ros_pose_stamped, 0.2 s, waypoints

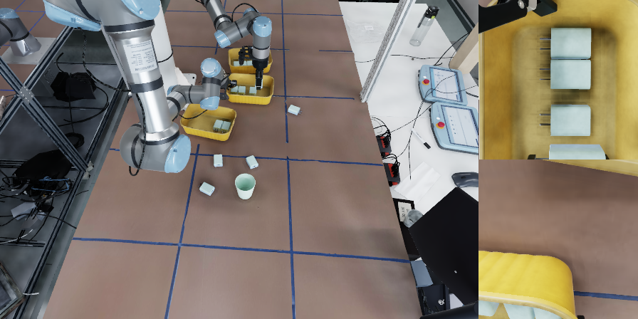R 303 -22 56, 12 56 -82, -99 5 -11, 8. L 462 -4 71, 0 0 -100, 5 100 0, 62. Camera 440 -1126 1017, -4 57 -82, 100 6 -1
right_pose: {position: {x: 0.3027, y: -0.0219, z: 0.0555}, orientation: {x: -0.669, y: 0.681, z: 0.164, w: 0.249}}
right_gripper: {position: 0.0082}
left_pose: {position: {x: 0.4621, y: -0.0038, z: 0.0712}, orientation: {x: 0.026, y: 1.000, z: 0.002, w: 0.001}}
left_gripper: {position: 0.0624}

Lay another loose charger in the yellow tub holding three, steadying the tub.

right_pose: {position: {x: 0.3037, y: -0.0216, z: 0.0557}, orientation: {x: -0.669, y: 0.681, z: 0.166, w: 0.247}}
right_gripper: {position: 0.0000}
left_pose: {position: {x: 0.4726, y: -0.0060, z: 0.0387}, orientation: {x: 0.028, y: 1.000, z: 0.001, w: 0.001}}
left_gripper: {position: 0.0438}
